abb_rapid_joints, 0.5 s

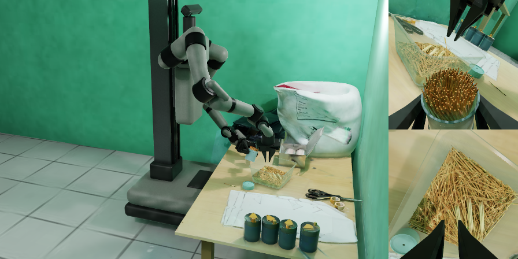R joints -35 37 -67 -96 -25 29 -56, 444 -84 100, 1 14 -99, 95 30 5, 14. L joints 30 34 -20 -93 28 -24 -44, 350 34 68, 56 -83 -5, -75 -53 40, 48. Torso joints 307. Base. Camera 688 -1746 848, -32 88 -34, 94 34 0
T_ROB_R: MoveAbsJ [-34.8,37.4,-67.3,-96.5,-25.1,29.4,-55.8], vmax, fine, tool0;
T_ROB_R: g_MoveTo 14.3;
T_ROB_L: MoveAbsJ [29.9,33.7,-19.7,-92.7,27.6,-24.1,-44.2], vmax, fine, tool0;
T_ROB_L: g_MoveTo 47.9;
Set_torso [307.2];
Set_base [0.0,0.0,0.0];

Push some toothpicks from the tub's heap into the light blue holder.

T_ROB_R: MoveAbsJ [-37.4,31.9,-69.6,-88.7,-31.0,26.9,-60.2], vmax, fine, tool0;
T_ROB_R: g_MoveTo 15.5;
T_ROB_L: g_MoveTo 41.3;
